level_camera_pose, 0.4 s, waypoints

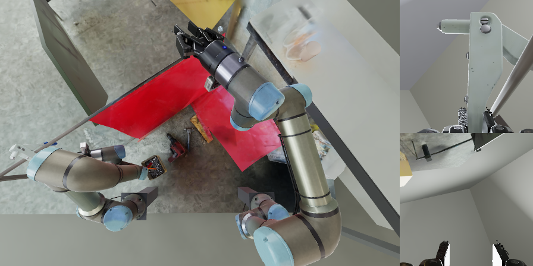R -34 409 351, -62 19 76, -77 -35 -54, 44. L -674 784 -27, -87 -45 -21, -47 58 67, 16. Camera 1568, 2 99 15, 100 -2 0
R491602338438519576423465446044 L332696243413455479453558567016

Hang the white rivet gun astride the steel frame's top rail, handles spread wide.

L331698244415453476451553569000
